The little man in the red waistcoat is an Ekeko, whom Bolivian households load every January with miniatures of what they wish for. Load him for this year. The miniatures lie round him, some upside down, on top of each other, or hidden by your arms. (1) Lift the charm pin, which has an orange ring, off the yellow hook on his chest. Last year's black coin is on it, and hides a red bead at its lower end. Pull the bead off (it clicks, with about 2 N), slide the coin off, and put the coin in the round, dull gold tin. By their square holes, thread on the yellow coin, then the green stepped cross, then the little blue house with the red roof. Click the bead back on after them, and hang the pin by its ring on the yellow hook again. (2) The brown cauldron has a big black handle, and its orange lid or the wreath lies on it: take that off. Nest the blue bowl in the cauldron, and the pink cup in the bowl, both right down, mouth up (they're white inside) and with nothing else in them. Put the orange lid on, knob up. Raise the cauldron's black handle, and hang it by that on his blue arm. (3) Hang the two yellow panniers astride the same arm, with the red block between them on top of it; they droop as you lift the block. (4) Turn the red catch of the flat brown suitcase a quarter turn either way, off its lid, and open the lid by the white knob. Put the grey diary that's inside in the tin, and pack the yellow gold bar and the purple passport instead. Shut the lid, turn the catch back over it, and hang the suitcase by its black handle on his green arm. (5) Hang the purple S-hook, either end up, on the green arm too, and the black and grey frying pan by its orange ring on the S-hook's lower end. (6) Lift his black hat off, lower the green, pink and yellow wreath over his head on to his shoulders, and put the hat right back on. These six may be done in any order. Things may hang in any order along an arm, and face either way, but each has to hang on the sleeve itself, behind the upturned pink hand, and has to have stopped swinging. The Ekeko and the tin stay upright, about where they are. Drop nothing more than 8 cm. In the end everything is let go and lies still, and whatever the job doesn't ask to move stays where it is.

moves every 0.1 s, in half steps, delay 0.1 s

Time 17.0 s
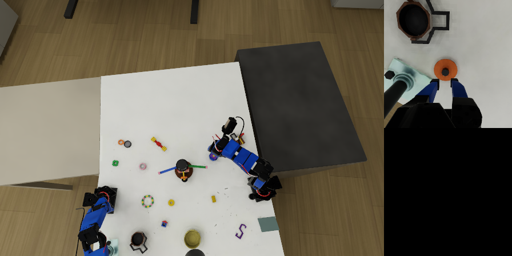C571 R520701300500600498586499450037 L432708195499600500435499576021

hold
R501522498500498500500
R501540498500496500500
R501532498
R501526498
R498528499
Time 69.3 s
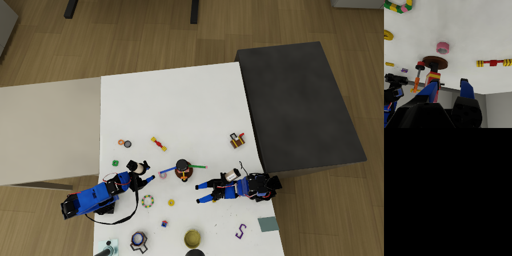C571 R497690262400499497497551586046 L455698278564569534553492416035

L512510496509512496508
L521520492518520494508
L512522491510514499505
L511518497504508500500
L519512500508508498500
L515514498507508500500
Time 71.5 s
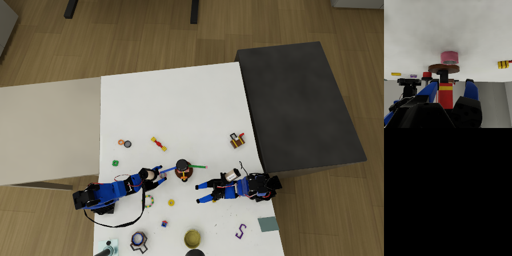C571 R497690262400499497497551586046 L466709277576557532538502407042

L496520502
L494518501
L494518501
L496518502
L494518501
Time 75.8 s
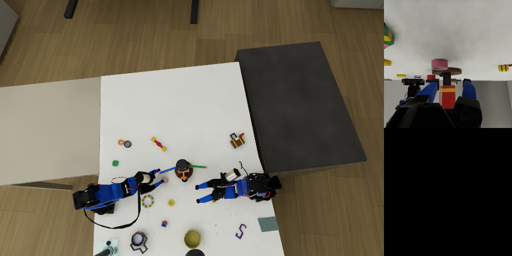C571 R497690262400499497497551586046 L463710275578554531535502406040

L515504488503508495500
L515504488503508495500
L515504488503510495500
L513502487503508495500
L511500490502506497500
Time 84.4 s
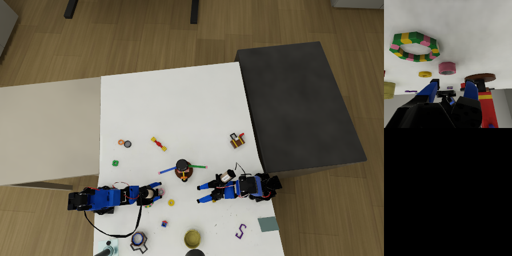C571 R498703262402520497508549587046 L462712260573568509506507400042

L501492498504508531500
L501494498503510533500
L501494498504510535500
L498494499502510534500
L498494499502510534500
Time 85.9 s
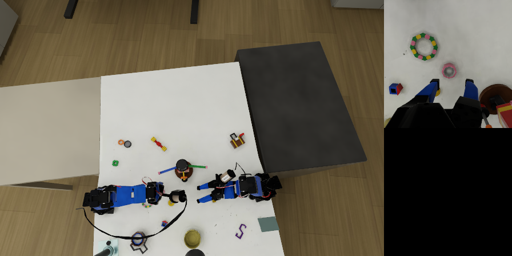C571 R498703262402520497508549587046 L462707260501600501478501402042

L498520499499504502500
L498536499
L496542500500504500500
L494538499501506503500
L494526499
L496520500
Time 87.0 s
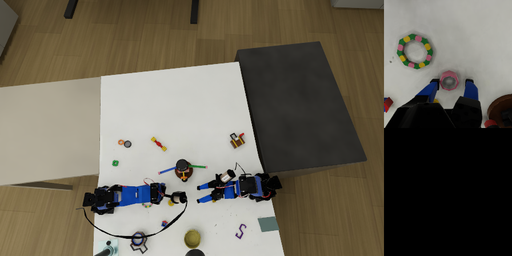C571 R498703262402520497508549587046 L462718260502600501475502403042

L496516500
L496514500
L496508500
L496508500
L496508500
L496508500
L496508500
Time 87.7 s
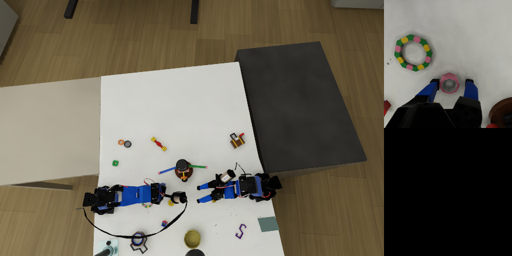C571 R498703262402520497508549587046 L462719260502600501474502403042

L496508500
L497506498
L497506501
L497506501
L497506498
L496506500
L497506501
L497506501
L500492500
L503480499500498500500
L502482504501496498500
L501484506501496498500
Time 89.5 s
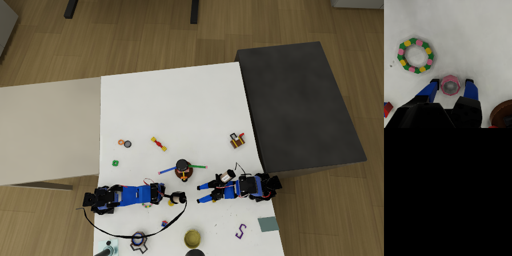C571 R498703262402520497508549587046 L461719260500600501474501403042

L503492502
L501496503
hold
hold
hold
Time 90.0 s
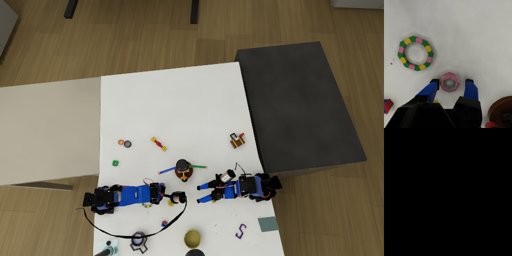C571 R498703262402520497508549587046 L462718260501600501475501403042

hold
L500502504499496502491
L499504509501494503491
L500502504499496502483
L497504501499498502483
L500502500500500500483
L500502500500500500483
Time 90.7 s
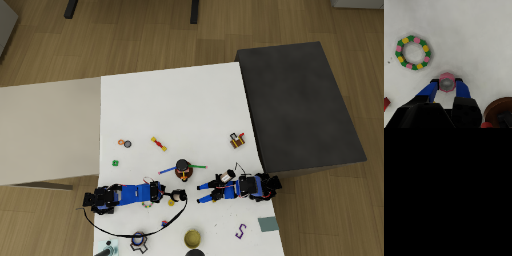C571 R498703262402520497508549587046 L462717261501600501477501403027

L500502500500500500491
L500478500500500500491
L501452498501500498491
L506450499
L504462500
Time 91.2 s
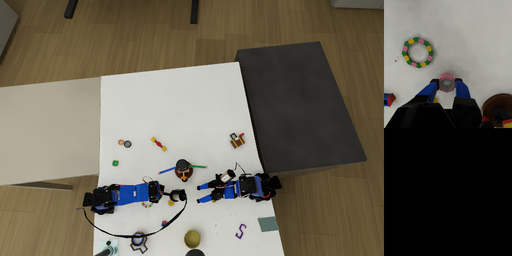C571 R498703262402520497508549587046 L461711261500600501477501403027

L503480499
L504492500
hold
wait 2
L495488471500512500490
L490478444500522500490
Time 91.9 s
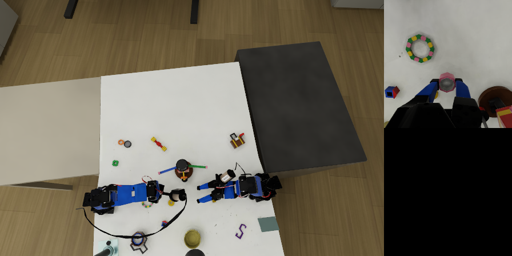C571 R498703262402520497508549587046 L462708260501600501477501403027

L490480444499522502490
L487494445500522504490
L482500435500526504490
L483502440501524503490
L477502443501524506490
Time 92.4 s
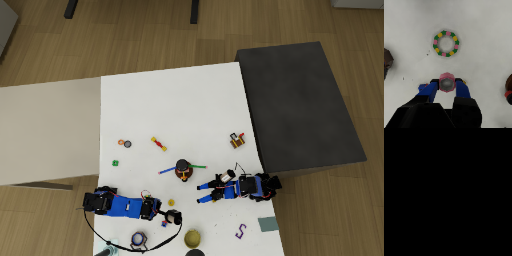C571 R498703262402520497508549587046 L460705246502600501459501409027

L471502437502528504490
L473502445501526503490
L468502449501526503490
L459500444502528501490
L464500452502524501490
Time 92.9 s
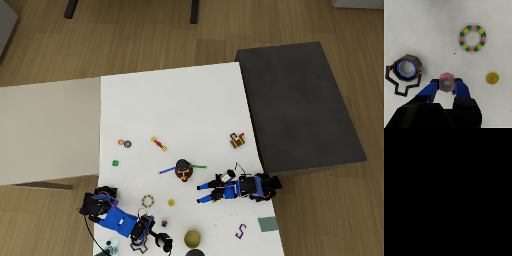C571 R498703262402520497508549587046 L453705231500600501440501420027

L466502460502522501490
L465502462502522501490
L467502466500520500490
L477502476500514500490
L483510485502510501490
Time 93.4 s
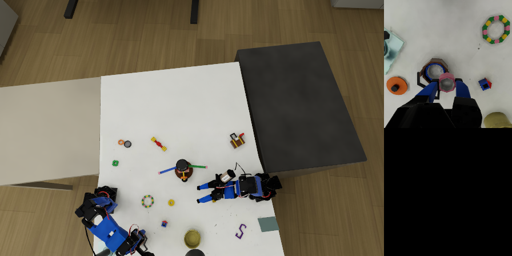C571 R498703262402520497508549587046 L445705221500600502427501432027

L486518489502508501490
L489520491502506501490
L491518492502506501490
L491516492502506501490
L490516494
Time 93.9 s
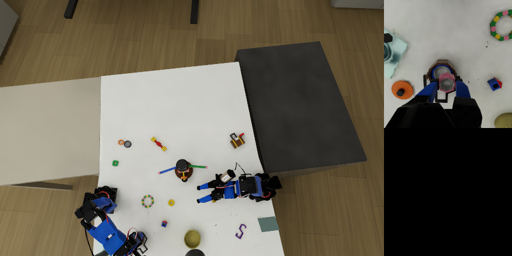C571 R498703262402520497508549587046 L443708219500600502424501435027

L488518493503506502490
L490514494502506501490
L492508497
L496506500
L497504498
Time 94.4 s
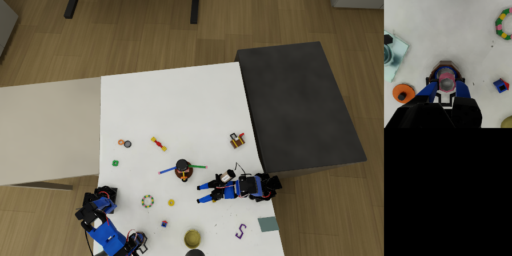C571 R498703262402520497508549587046 L442710218499600502423501436027

L495504497
L495504497
hold
hold
hold
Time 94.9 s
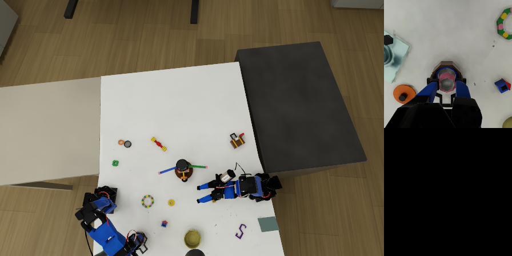C571 R498703262402520497508549587046 L442710218499600502423501437027

hold
hold
L502502501
L504506505500498500490
L502510504
L501514503
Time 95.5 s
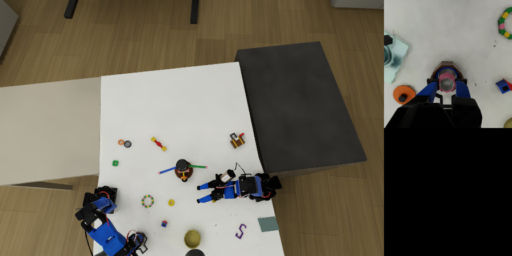C571 R498703262402520497508549587046 L441711218499600502423501437027

L501514503
L501510503
L502504504
L502502504
hold
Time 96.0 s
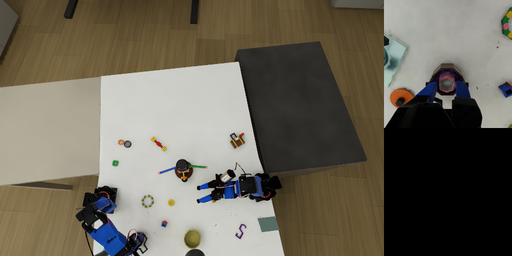C571 R498703262402520497508549587046 L441714218499600502423501437027

hold
hold
L503500502500498500514
L502500501500498500507
L502500501500498500505
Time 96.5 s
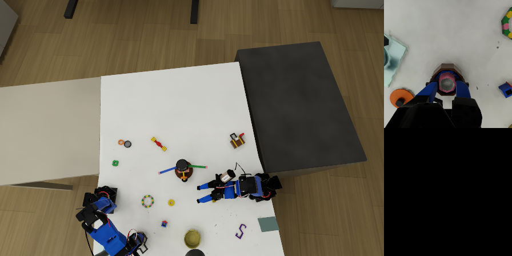C571 R498703262402520497508549587046 L441714218499600502423501437027

L502500501500498500505
L502500501500500500505
L498484499500502500505
L496470495498504499505
L478460475498494496505
L461452452493484493500
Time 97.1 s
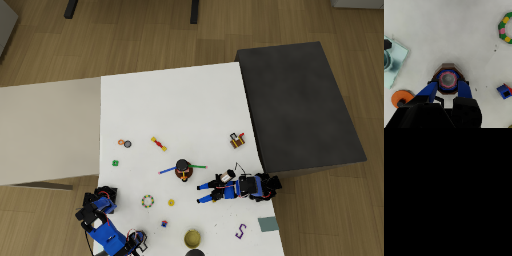C571 R498703262402520497508549587046 L440710218499600504426501433032

L449470445494486494500
L452490449498488499500
L465500469502496501500
L486500470500500500500
L495498462498498499500
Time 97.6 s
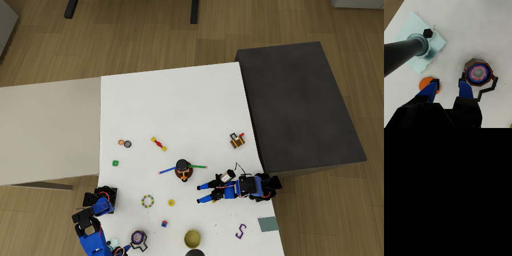C571 R498703262402520497508549587046 L432707208501600501434501425032

L496498465
L496498472500500500500
L495498478
L494496480
L494496482
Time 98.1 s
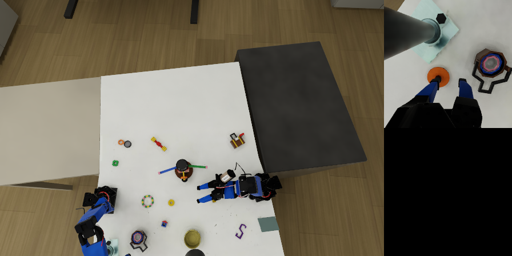C571 R498703262402520497508549587046 L433707200501600501436501423032

L494498482500500500500
L494498482
L493498484
L492496490
L492496495
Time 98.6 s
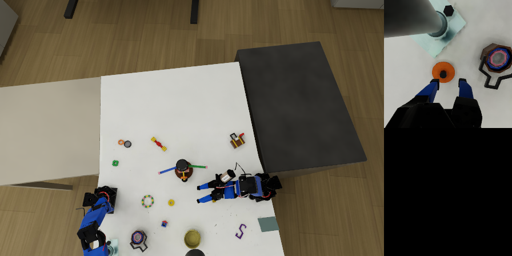C571 R498703262402520497508549587046 L433707197501600501437501423032

L493496496
L492498497
L494496499
L494496499
L495496497
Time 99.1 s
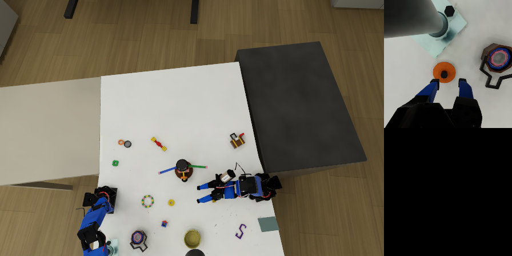C571 R498703262402520497508549587046 L432707197501600501436502423032

hold
hold
hold
hold
L505506496497498498492
L512512491494494499492
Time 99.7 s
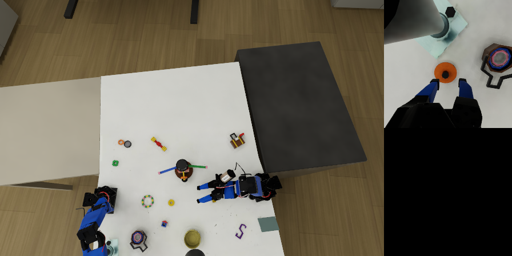C571 R498703262402520497508549587046 L432707197501600501436501423031

L509524496500496500495
L504532505
L504522505
L503518507
L505520503
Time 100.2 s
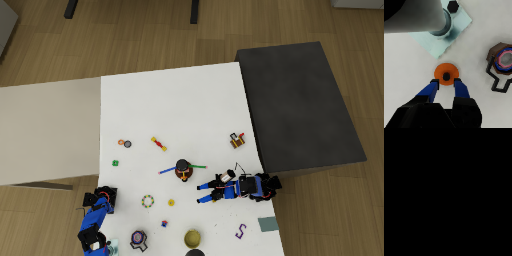C571 R498703262402520497508549587046 L432712196502600500436501423025

L505520503
L505514503
L504514505
L504518505
L504520505
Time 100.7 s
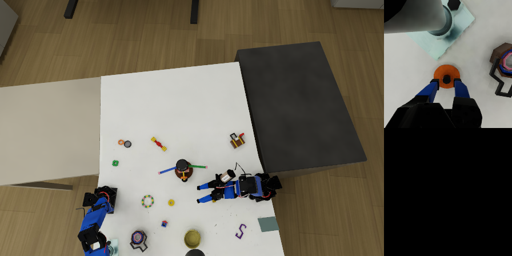C571 R498703262402520497508549587046 L432714196502600499436500423025

L504518505
L505512503
L505506503
L505504503
L505506503
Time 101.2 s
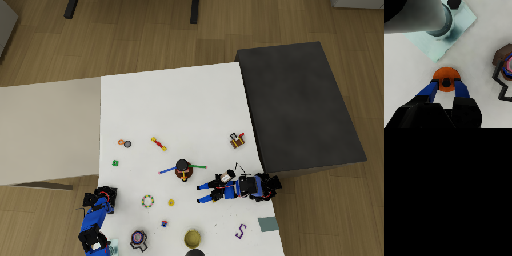C571 R498703262402520497508549587046 L432716196502600499436501423025

L505506503
L504504505
L503502502
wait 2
L502500501500498500491
L500500500500500500491
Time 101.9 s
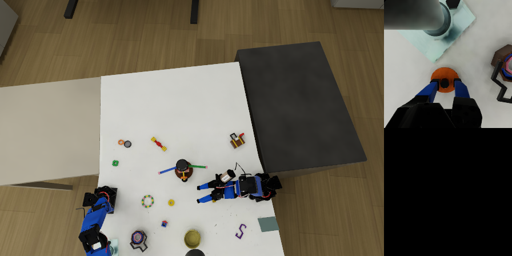C571 R498703262402520497508549587046 L433717196501600500437501422024

L500500500500500500485
L500500500500500500487
L500500500500500500490
L500500500500500500490
L500500500500500500495
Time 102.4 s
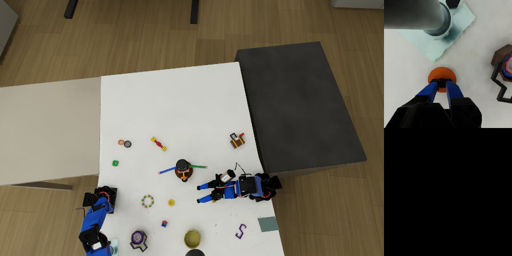C571 R498703262402520497508549587046 L433717196501600500437501422012

L500500500500500500495
L500500500500500500495
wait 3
L500474500
L501446498498500499490
L502446497
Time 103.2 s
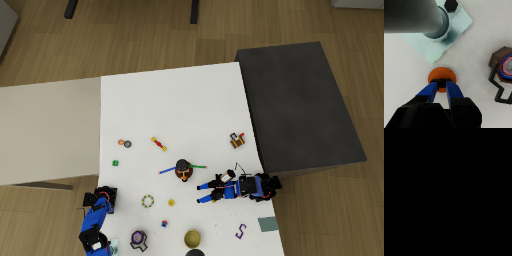C571 R498703262402520497508549587046 L433715197500600503437502422012

L501456494494500499490
L499478497
L502488497
L501494498
L500496500
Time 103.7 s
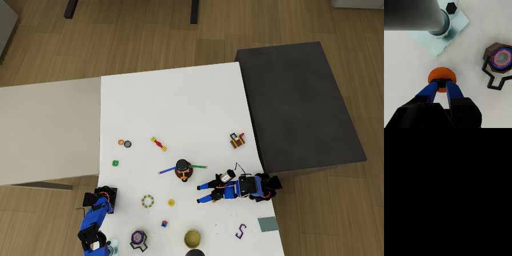C571 R498703262402520497508549587046 L433709196501600501437501422012

L500496500
L500496500
L500496500
L500496500
hold
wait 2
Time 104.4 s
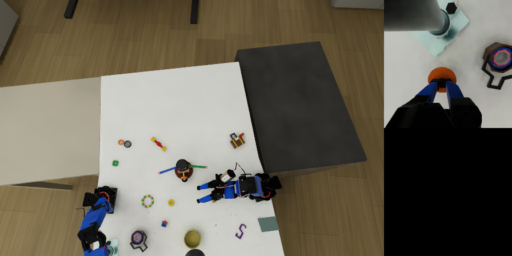C571 R498703262402520497508549587046 L433708196501600500437501422012

L508496529500492500490
L516490557500486500490
L516492554500486500490
L514492553498482499490
L515492556498478499490
L513492548500482500490
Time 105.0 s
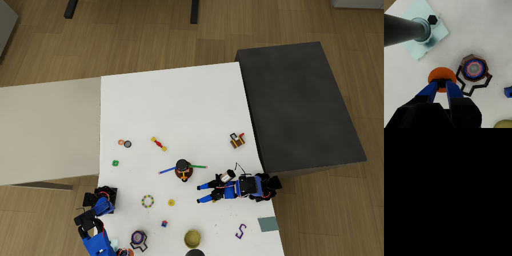C571 R498703262402520497508549587046 L436705209502600500449501414012

L515502537500484500490
L515508533500484500490
L514510527500484500490
L512508519498488499490
L508512514500492500490
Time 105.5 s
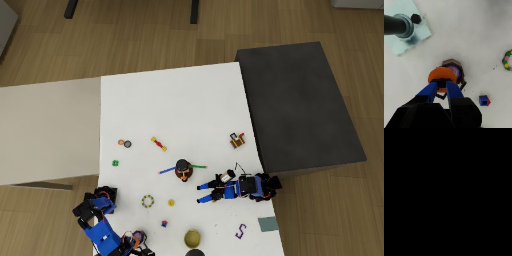C571 R498703262402520497508549587046 L440705218501600501464501407012

L505514508
L503514507500496500490
L503516507
L503516507502496501490
L503516507
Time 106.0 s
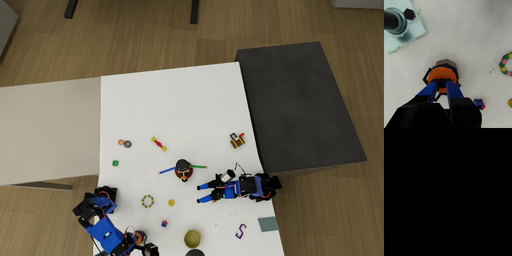C571 R498703262402520497508549587046 L441708220502600500468501405012

L502512504
L499508502
L499504502
hold
L499504502
hold
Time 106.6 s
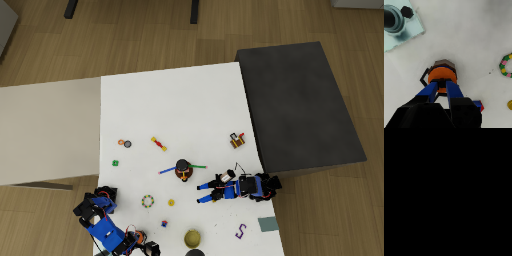C571 R498703262402520497508549587046 L442709221502600500469501405012

hold
hold
hold
L500504500502498501490
L500508500502494501490
L500510500
